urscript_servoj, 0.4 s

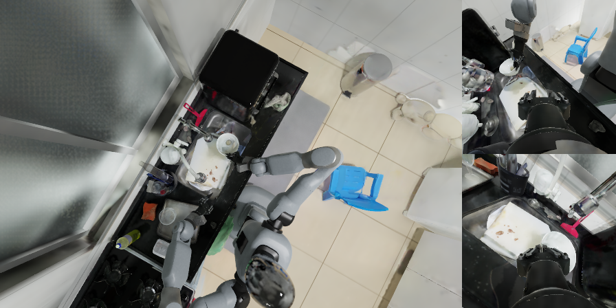R joints -59 -26 -12 138 73 -16 19, 384 -348 201, 68 5 -73, 49 -78 40, 8. L joints 113 70 -66 -114 -73 -11 28, 323 -93 266, -14 -64 -76, -82 50 -27, 37. Camera 310 -274 1572, 4 -7 -100, -87 -50 0
servoj([-1.0288, -0.4535, -0.2011, 2.4109, 1.2817, -0.2745, 0.3350]) # right
rq_move(235) # right
servoj([1.9727, 1.2156, -1.1503, -1.9882, -1.2756, -0.1903, 0.4818]) # left
rq_move(163) # left

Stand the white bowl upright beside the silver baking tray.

servoj([-1.0617, -0.5247, -0.2242, 2.4050, 1.0169, -0.1368, 0.1450]) # right
rq_move(255) # right
servoj([1.9814, 1.2044, -1.1612, -1.9882, -1.2671, -0.1777, 0.4855]) # left
rq_move(166) # left
